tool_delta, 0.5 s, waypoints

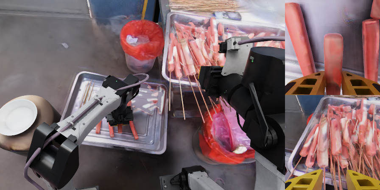R 206 360 281, -6 52 85, 100 0 7, 27. L -49 697 252, -2 100 -9, 99 3 13, 16. Camera 996, 6 87 49, 100 -6 0

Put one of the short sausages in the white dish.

R499500500500498500501 L504504477497504500498
